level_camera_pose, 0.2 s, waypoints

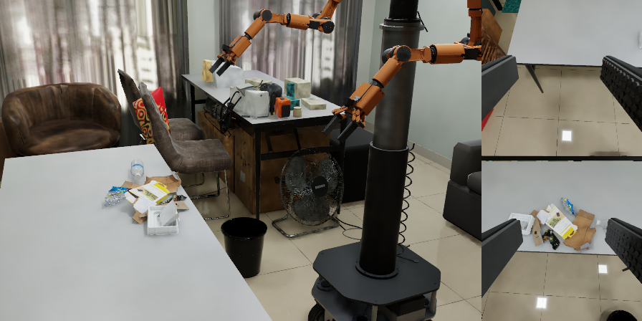R -109 395 2135, -66 68 -31, -40 3 92, 72. L 269 458 1453, -65 70 -30, -39 3 92, 72. Base. Camera 910, 0 34 94, 100 0 0
R473599784434568469460503592072 L567615613435570470461503592072 B500500500

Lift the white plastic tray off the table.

R473599784434568469460502592072 B509496503
